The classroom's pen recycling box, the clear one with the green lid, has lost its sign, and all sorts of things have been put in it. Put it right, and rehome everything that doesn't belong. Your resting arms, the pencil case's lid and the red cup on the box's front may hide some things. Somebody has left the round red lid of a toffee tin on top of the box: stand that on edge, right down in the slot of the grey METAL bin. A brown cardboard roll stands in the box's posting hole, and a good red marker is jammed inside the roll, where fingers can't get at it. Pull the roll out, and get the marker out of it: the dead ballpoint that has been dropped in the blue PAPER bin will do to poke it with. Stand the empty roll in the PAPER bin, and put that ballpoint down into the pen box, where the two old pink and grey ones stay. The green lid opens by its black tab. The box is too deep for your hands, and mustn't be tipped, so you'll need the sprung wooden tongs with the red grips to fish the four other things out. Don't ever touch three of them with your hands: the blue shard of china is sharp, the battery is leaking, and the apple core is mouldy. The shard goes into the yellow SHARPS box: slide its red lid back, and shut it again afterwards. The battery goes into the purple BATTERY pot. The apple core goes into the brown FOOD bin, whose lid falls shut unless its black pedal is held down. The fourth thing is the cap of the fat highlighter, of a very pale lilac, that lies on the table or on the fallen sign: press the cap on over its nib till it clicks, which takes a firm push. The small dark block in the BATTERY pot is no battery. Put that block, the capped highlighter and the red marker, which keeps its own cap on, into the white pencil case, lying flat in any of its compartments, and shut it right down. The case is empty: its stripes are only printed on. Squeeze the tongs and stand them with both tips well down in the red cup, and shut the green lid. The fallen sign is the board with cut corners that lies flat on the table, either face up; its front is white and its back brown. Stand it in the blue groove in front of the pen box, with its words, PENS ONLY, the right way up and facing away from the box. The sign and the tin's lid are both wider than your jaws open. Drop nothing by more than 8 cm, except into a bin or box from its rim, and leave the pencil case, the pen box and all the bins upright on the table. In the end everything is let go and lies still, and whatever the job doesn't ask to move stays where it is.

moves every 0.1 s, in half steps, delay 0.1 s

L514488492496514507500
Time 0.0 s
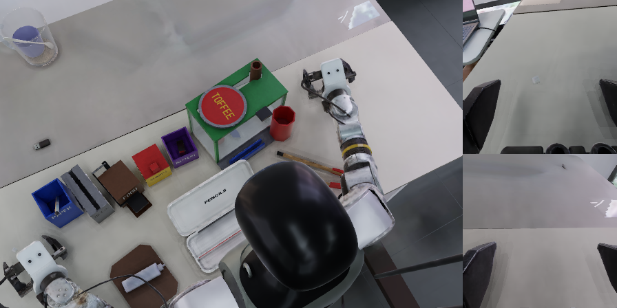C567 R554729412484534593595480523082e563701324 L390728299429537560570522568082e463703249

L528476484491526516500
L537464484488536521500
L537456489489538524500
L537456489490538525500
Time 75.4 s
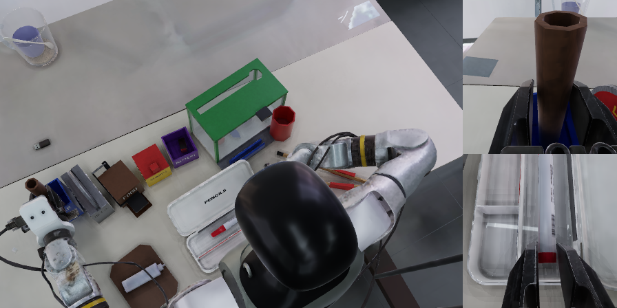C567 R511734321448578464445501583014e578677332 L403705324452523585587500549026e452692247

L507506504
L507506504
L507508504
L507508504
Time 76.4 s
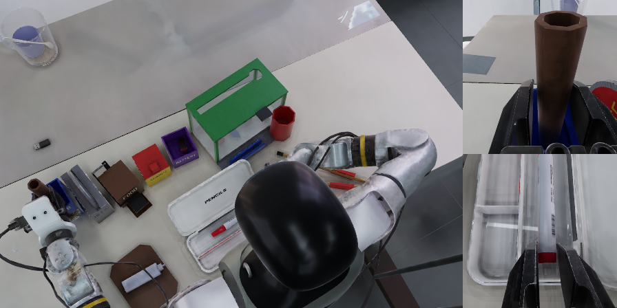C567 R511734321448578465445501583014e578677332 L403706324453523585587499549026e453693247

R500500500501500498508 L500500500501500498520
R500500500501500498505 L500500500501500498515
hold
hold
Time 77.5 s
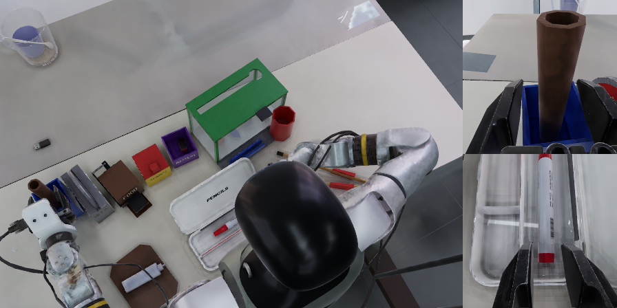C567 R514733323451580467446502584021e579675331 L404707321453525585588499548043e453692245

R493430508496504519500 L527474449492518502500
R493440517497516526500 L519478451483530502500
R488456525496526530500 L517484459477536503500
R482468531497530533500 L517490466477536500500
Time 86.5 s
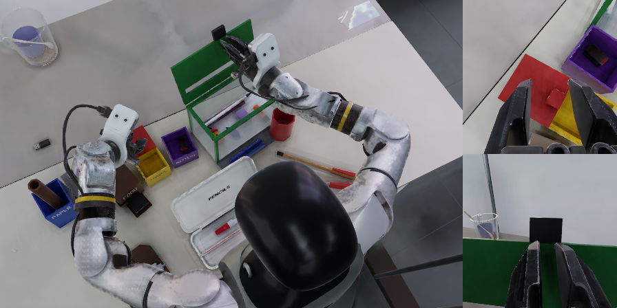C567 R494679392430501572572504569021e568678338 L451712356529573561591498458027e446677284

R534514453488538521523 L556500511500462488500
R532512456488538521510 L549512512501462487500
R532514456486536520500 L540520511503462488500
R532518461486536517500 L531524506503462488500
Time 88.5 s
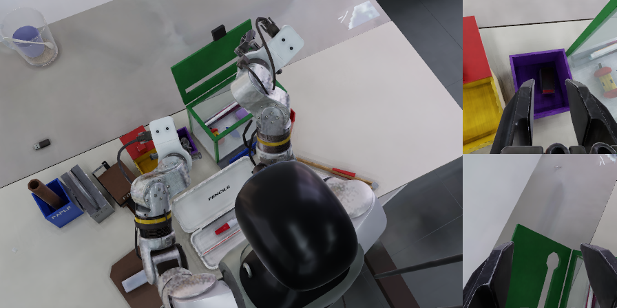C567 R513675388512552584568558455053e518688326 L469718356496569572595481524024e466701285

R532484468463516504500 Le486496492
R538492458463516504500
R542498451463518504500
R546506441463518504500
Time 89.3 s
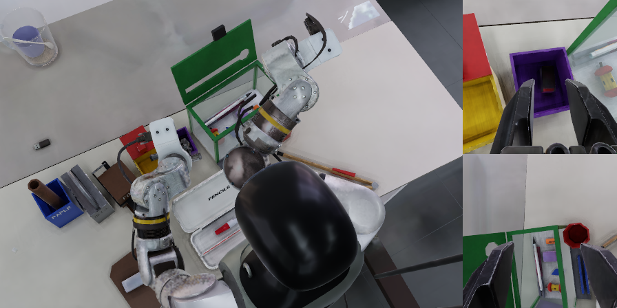C567 R527677370517588544545533417053e504659319 L469719356496570572595481524024e465701285

R538506455488514500500
R541508452488514500500
R542508451488514500500
R543514453489514503500
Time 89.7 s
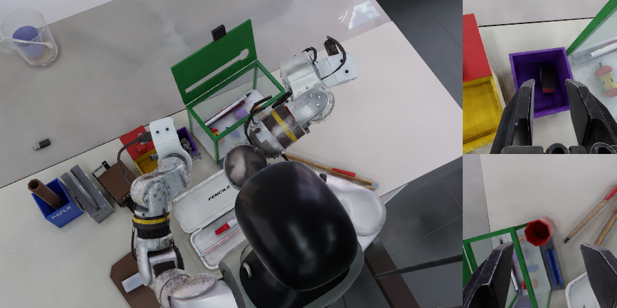C567 R534683359518594528534520408053e504656318 L469719356496570572595481524024e464701285

R545518454489516503500
R546520457490518501500
R545528462490518501500
R545534466493518500500e513480514
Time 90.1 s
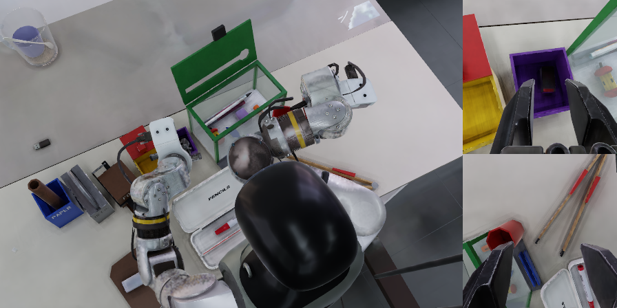C567 R542690349516598512522508403053e505655321 L469719356496570572595481524024e464701285

R546536469493518500500e513474517
R548540465490522501500
R548546477493524500500
R544550484495522501500
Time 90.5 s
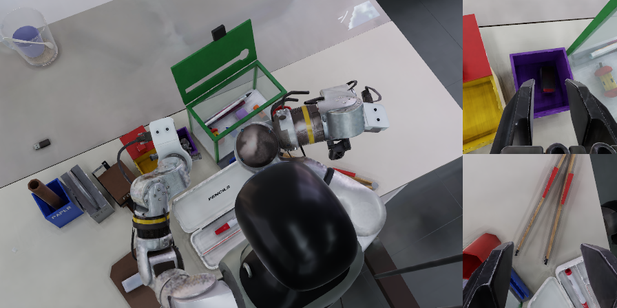C567 R548699341511599500508500400053e508654325 L469719356496570572595481524024e464701285

R539554493497522501500
R537558500499522502500
R535556511503522499500
R529536517506514497500e518502517
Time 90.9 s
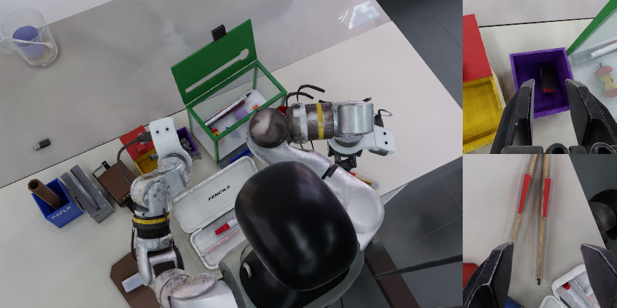C567 R553712336505599490493491401053e514659332 L469719356496570572595481524024e464701285

R526528519509510496500e515494513
R529526517505510496500
R530526515503510495500
R527520520506508494500
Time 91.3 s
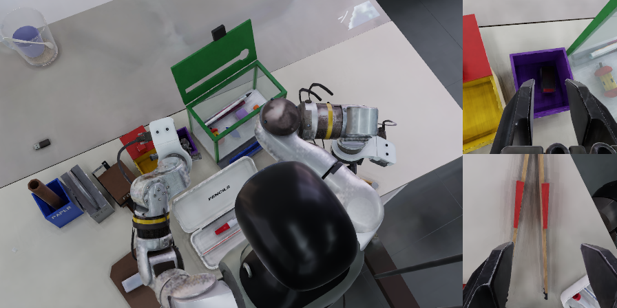C567 R555719335500599488484489402053e517660336 L469719356496570572595481524024e464701285

R527512520508506493500e515492511
R527508520508506493500e515486511
R527506518507504492500
R528506516506504490500
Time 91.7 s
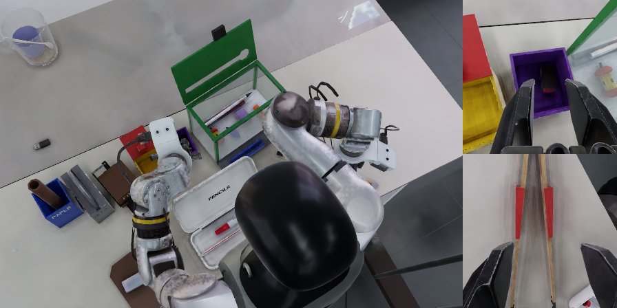C567 R555724336497599488480488403053e520659338 L469719356496570572595481524024e464701285

R528504519506506490500
R530504520508506491500
R528498519508504491500
R526494519508502491500e507494504
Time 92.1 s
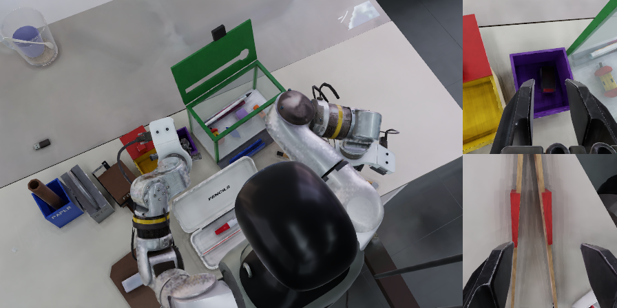C567 R556726335497599487477486404053e521660339 L469719356496570572595481524024e464701285

R525490521509500489500e503492502
R526488519509500489500
R527488518507498488500
R526488519506498490500
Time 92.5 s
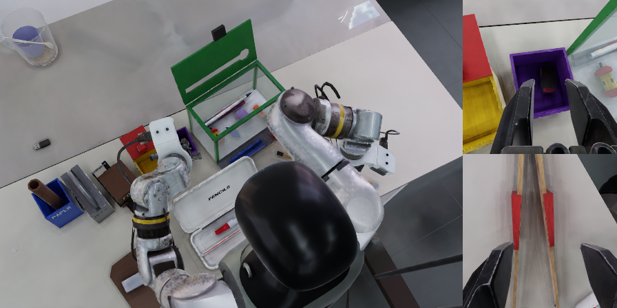C567 R556727336497599487476487404053e522659339 L469719356496570572595481524024e464701285

R522490517506500490500
R516494509504500493500
R510496506
R504498505
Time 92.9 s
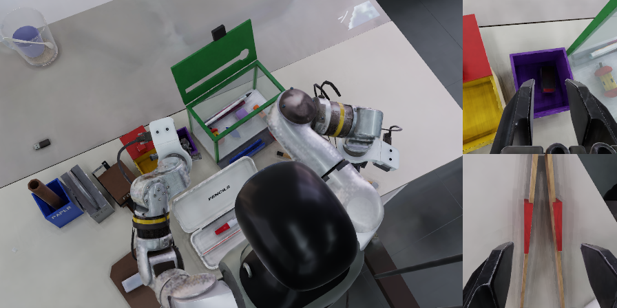C567 R559726337501599489477490403053e522660339 L469719356496570572595481524024e464701285

hold
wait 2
R500518500507500500500 L502520508490500497500
R498532499511500497500 L504534514481502496500
R493538496513498498500 L503542515479502497500
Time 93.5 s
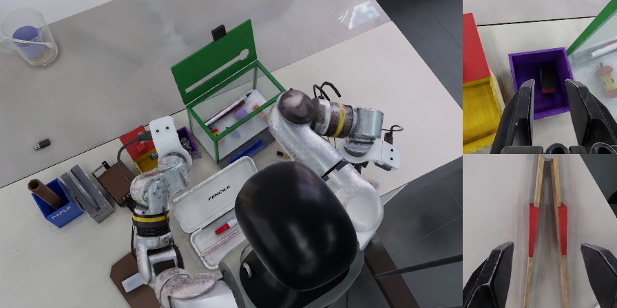C567 R560728338503600493477494403053e522662339 L469721357498573569595480524024e464700286

R492530498512500500500 L501538510481502496500
R495524497508502502500 L502532508488502497500
R495520497 L502526508492500498500
R495518497e502502501 L503520506
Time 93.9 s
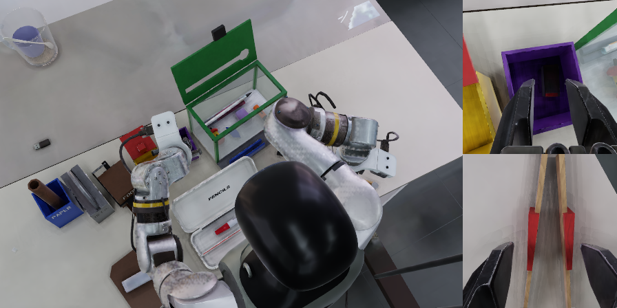C567 R560732338504600498478499403053e521666338 L469726359499578562595481525024e464697290

R494518499502500501500e500500500 L502516508497500501500
R497518498 L502514508497502501500
R495516497 L502516508
R497514498502500501500 L502514508497502498500
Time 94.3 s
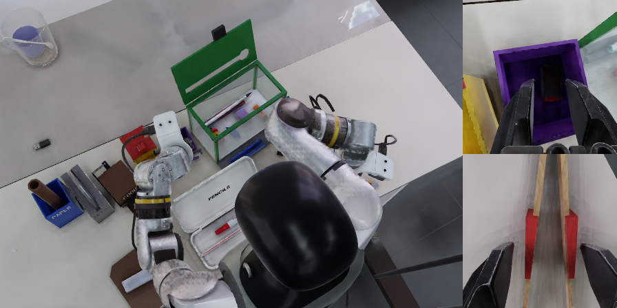C567 R559735338503600499478500403053e521667338 L470730360500580560595481525024e465697291

R498510496 L501508505
R498506496 L501504503
R495504497
R495502497
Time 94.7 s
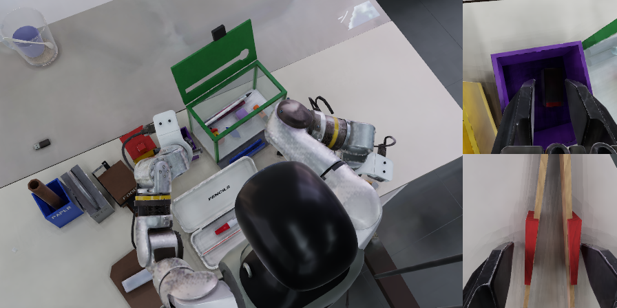C567 R559736338504600500478501403053e522668338 L470730361501580560595480525023e464696291

R496502495
R498502496
R498502496
R498502496
hold
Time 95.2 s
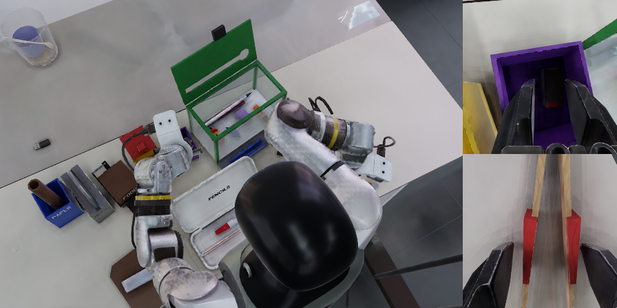C567 R559736338503600500478501402053e521668338 L470730361501580560595481525023e464696291

hold
hold
hold
R500500500501500498471 L501502498500500500477
R500500500501500498471 L501502498500500500477
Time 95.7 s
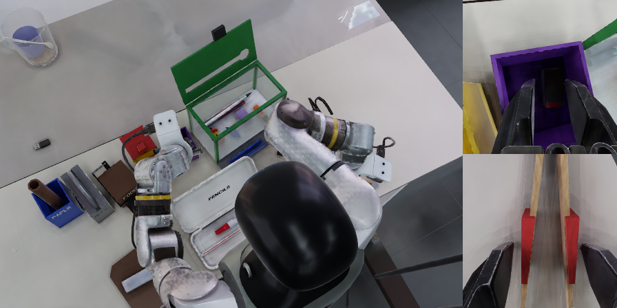C567 R559736337503600500478501403047e521668338 L470730361501580559595481525020e465696291

R502500501500500500483 L498500499502498501485
R501500503500500500495 L498500499502498501485
R500500500 L497500501500498500485
L500500500
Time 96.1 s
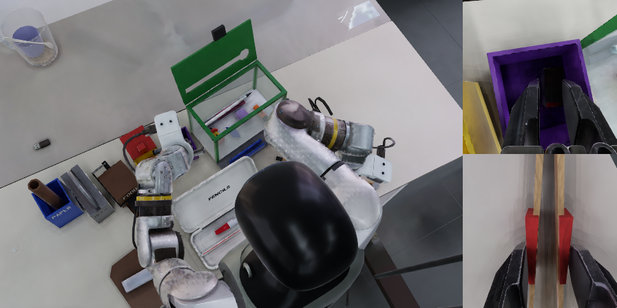C567 R559736337504600500477501403028e521668338 L470731361501580560595481525016e465696291

hold
R500500500500500500506
hold
hold
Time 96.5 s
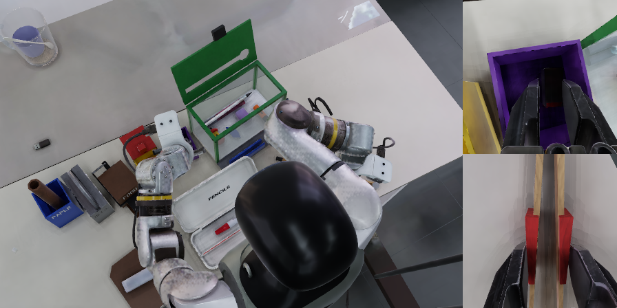C567 R559736337504600500477501403028e522668339 L470731361500580560595481525016e465697291

R521482503498502503500 L496474495508500502490
R543466509497504505500 L493448489516498505490
R566470513499506506500 L497440485520504502490
R574484515499504506500 L503444483521512500490
R578494517500504507500e593490526 L503452479518516501490
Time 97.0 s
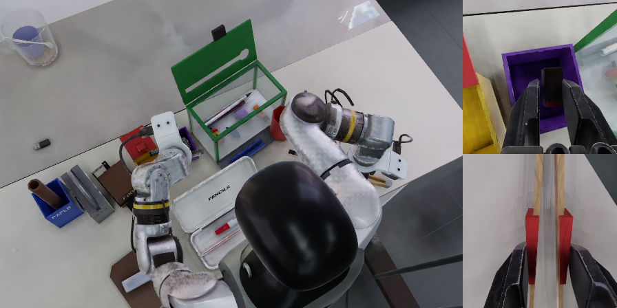C567 R567733338501600499473499404028e530668343 L469724358499576565595481524016e464698288

R553496517e564478516 L508466486513512498490
R555498513500500504500 L512476486507516495490
R559500513499502506500 L513486482503522495490
R579498516501506505500 L514488476503528495490
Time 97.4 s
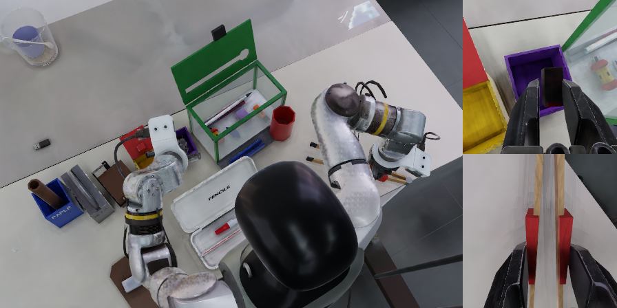C567 R579732341497600500469499405028e544666346 L469718356505571570597479514016e461698285

R554498515 L514492483503520495490e471484483
R553492519506500506500 L517492482501522494490e469482482
R561484522507502508500e576472481 L520490482502524492490
R577478526509504508500e591468470 L520484482504528493490
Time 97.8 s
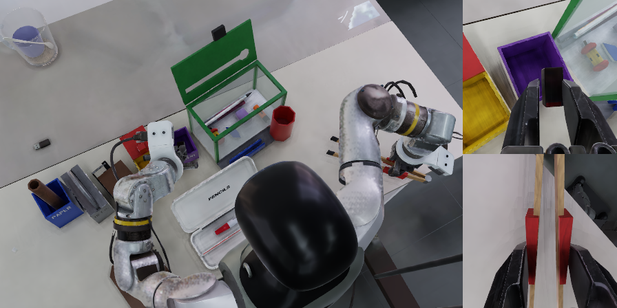C567 R591730343492600503465500406028e559664344 L471717351518571568597476499016e455695281

R551486520506500506500 L514484487503520495490
R541474526510498506500 L510486487502518497490
R544460528516500509500 L510486483502522497490
R555446532522502510500 L509484477505526496490e470470480
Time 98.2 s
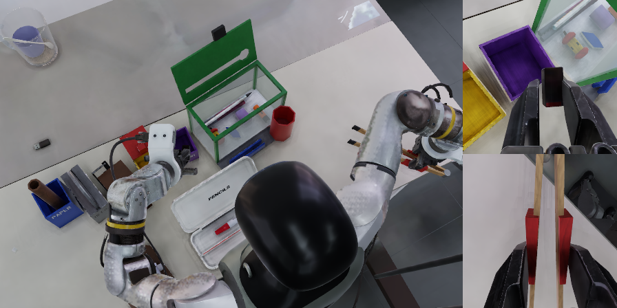C567 R599727346488599508463503407028e569659340 L474715349529569566595472488016e452693279

R535464527515498506500 L506488485504518498490e477474484
R523456532518496506500 L508484486505520496490
R518442533523498509500 L513480482504526493490
R527430534527500509500 L504478477505526496490
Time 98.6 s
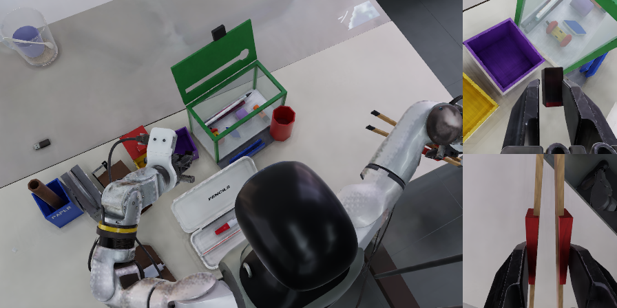C567 R605719351482597519461510408028e578655333 L476714344539568562592470474016e448689276

R521426531526498508500 L502476476506526494490
R515424534527496506500 L500472472506528494490
R511424532528496504500 L497472473505526496490
R510424531527496502500 L491468467506526497490
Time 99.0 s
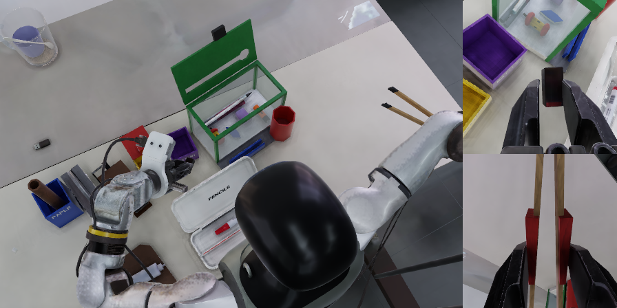C567 R607706357474590535459522412028e582651327 L476711339552566555585467459016e445684272

R505420535528496500500 L484464463507526495490
R503418539528496500500 L479460460509526496490
R503442527520496498500 L487472474506518497490
R494428538525494493500 L472460461508520498490
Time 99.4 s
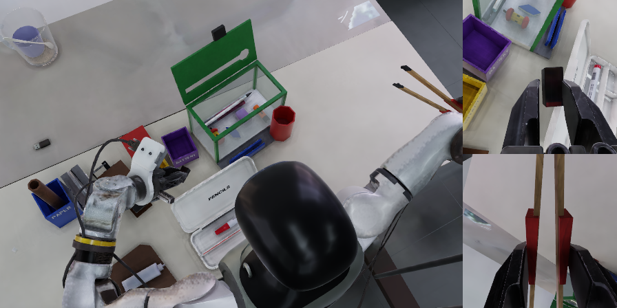C567 R608694362471582548458534416028e582648325 L474705332562563547577466445016e442677267

R483408553533492491500 L454444439508524498490
R476400562537490489500 L459456430512522507490
R476416553530492488500 L483476437515518511490
R475428548527492486500 L501490438517516514490
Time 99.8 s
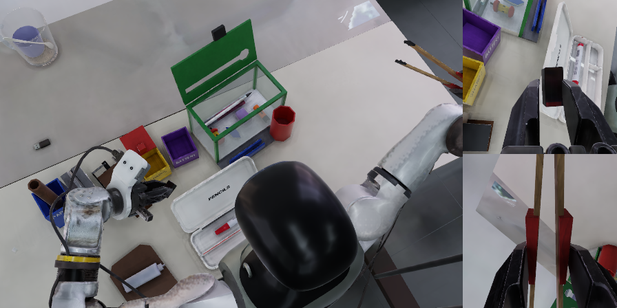C567 R604680371471574561462550422028e580644327 L469700321567563541569468435016e441670258

R480450535519492488500e484470500 L501486462515512511490
R475452539520492486500e479470500 L520502477515508513490
R468452539515490481500 L535522483515504518490
R463444548517490478500 L546540473511502520490
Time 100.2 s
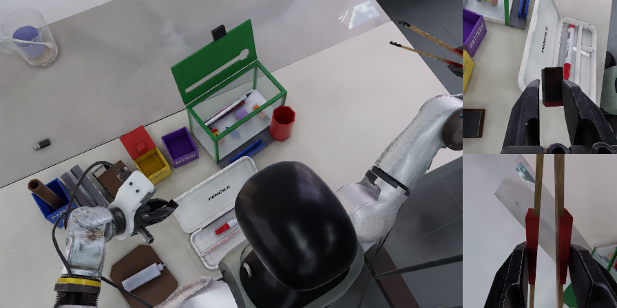C567 R600670378472567569467561428028e576640328 L471702312564566539567477429016e443666249

R472458537516492484500 L530520488513502514490
R469462538516490484500 L531524490512502516490
R462456542520488482500 L534536490511500520490e505514487
R451444553523486476500 L544552479508500523490
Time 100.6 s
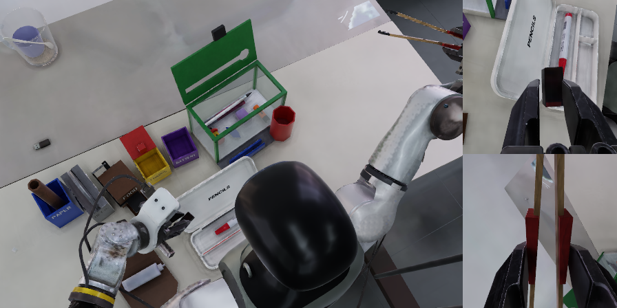C567 R596664384476564573476569432028e571637330 L479708308559569542567487427016e445665245

R465460537518490485500 L524536486504498516490
R465464537516490484500 L514546487502498513490
R460462541518490481500 L512566486501498510490
R450456547520486477500 L518578485501498510490
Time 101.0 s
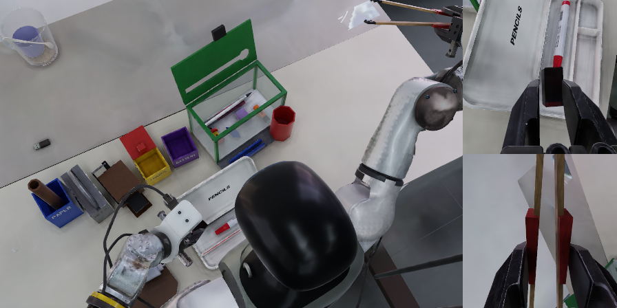C567 R590658390479559578487577438028e566636333 L485716306553572545568496427016e445670244

R446454550524484475500 L508554486499500509490
R441456554526484471500 L500528488498500508490
R450464543521486475500 L495512493
R448466542521486475500 L497508494
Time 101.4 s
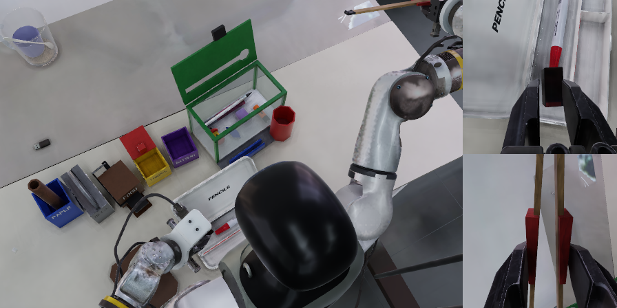C567 R582652399482554583504584446028e559637337 L487723305550573546568499427016e446676244

R444468544522486471500 L499506495
R432472549524482463500 L498504496
R433472547526482464500 L499502495e496488502
R436476544524482463500 L499502497e496486502
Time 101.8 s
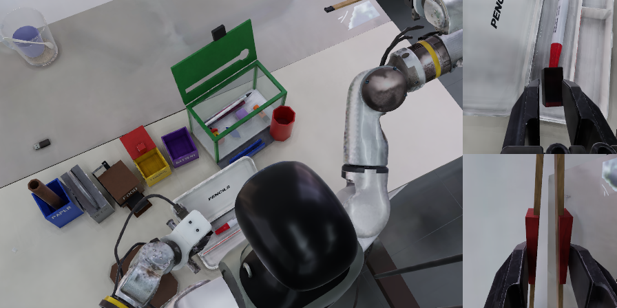C567 R573649406485548586525586456028e552640340 L486724305549574546569499427016e446676244

R437480542524482463500
R434486538524482463500
R433488535524482463500e468530511
R435486529523480465500e470530508
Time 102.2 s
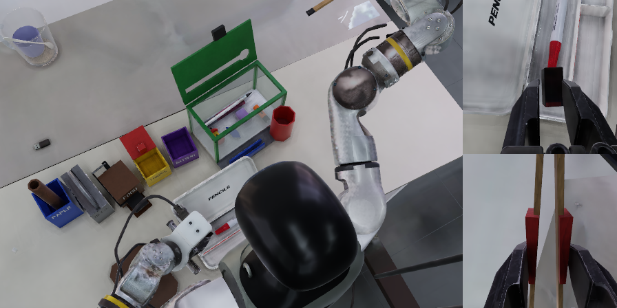C567 R561648414486542590550581470028e546647344 L486724304549574545568499427016e446674244

R445490524523482465500
R443494518525480466500
R432490514525476468500
R434486506526474471500
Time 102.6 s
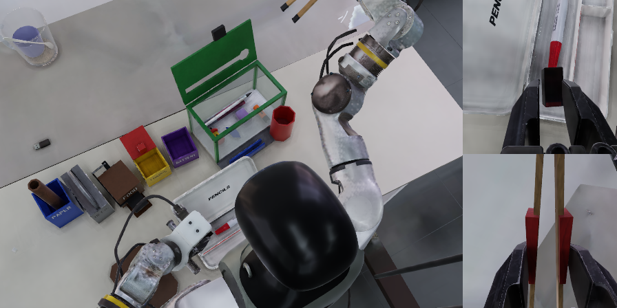C567 R550650419483536592570570486028e542655345 L486724304549574546569499427016e446674244

R435486501525472473500
R433488491526468476500
R431490483525466477500
R432492474525464480500
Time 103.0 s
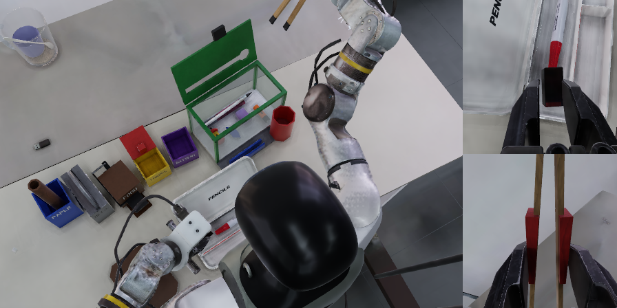C567 R538652419472529592582557507028e541662346 L486724304549574546569499427016e446674244

R433492468524462482500 Le496488502
R434492459525462485500 Le495488504
R435494453524462486500
R436494447525462489500
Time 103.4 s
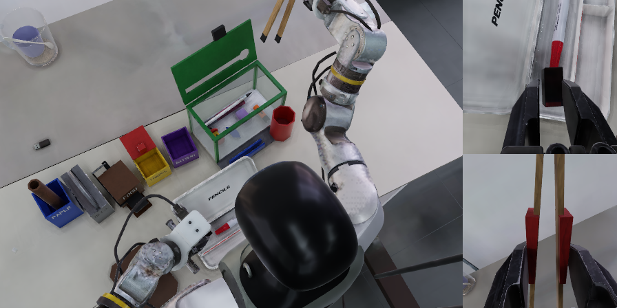C567 R525655413453523585584542534028e542672345 L486724304549574546568500427016e445673245

R437494441527462490500
R458488457520474493500
R463488453521478496500
R459494446524478495500
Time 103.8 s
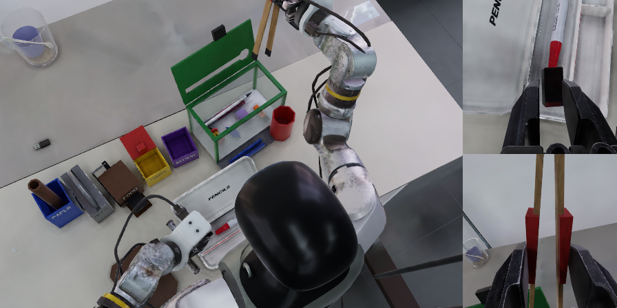C567 R516657406441519578579533552028e543678343 L486724304549574545568499427016e445673245

R466494448523480497500
R466490443524482498500
R467492437526482499500
R466496434526482499500
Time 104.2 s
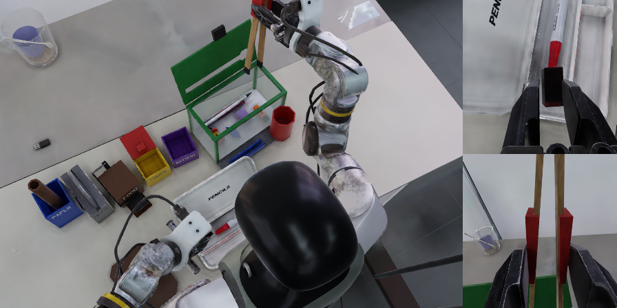C567 R508659397432514572573524565028e543685340 L486724304549574545568499427016e445673245

R467490433530484501500
R467492430530484501500
R467494425530484501500e517542471
R475508432528492500500e523548460
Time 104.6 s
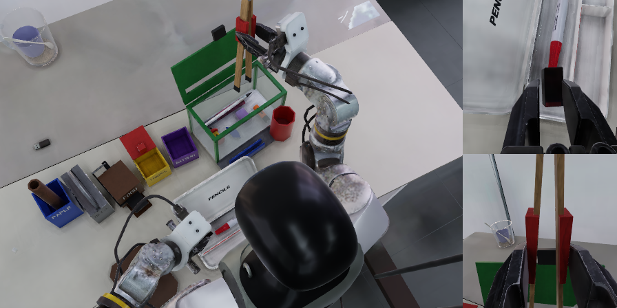C567 R500662383423505564564511576028e544695333 L486724304549574546568499427016e445673245

R475522435525496501500
R481524445521502503500 Le498490503
R492532465516512505500 Le497488505
R506544482511522504500
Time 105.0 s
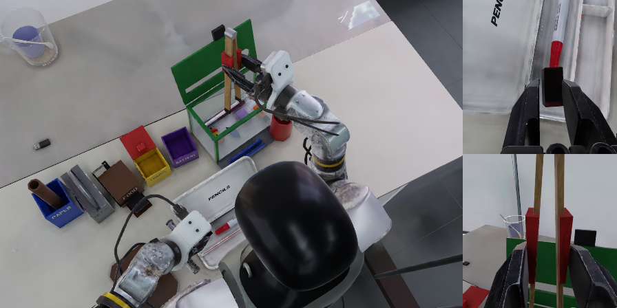C567 R495669373421501562562503579028e547703325 L486724305549574546568500427016e445672245

R509548492510524503500 L502502497
R511522497510518503500
R510514499509516505500
R512518500505516503500
